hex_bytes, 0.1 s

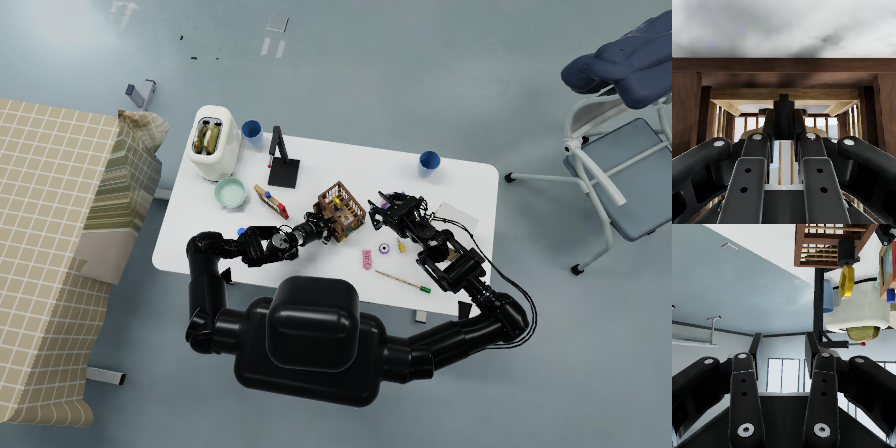R 110 1154 413, -50 53 69, -79 4 -61, 38. L -27 1402 420, 66 57 50, -61 1 79, 16. Camera 1444, -1 96 28, 100 1 0

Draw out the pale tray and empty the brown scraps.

8008008008008008009018597FF774800800800F22
